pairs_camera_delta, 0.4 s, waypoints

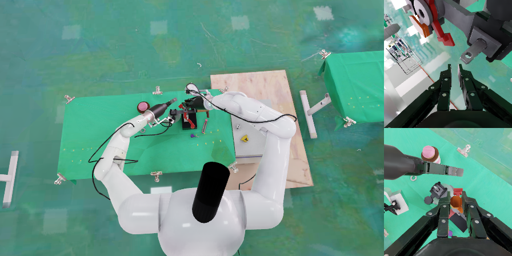R -40 -145 1202, -54 -10 84, 69 -63 36, 20. L -109 -176 1308, 52 -47 72, -67 30 68, 12. Camera 1415, 0 -30 -95

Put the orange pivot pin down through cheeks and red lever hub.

R: position x=-2 y=+7 z=+12 rotation rx=+3.8 ry=+1.3 rz=-4.7 grip=-20 | L: position x=+0 y=+0 z=+0 grip=-1
